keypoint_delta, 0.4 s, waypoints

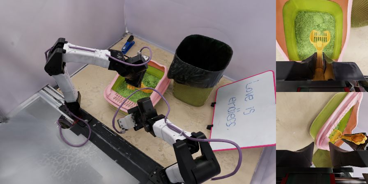R 20 844 562, -34 70 63, -33 -71 62, 52. L -4 795 698, 36 79 50, 85 -5 -53, 22. Camera 938, 0 78 63, 100 0 0

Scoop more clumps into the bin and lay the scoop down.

R500499500496494507501503497 L506511513481497518518494495
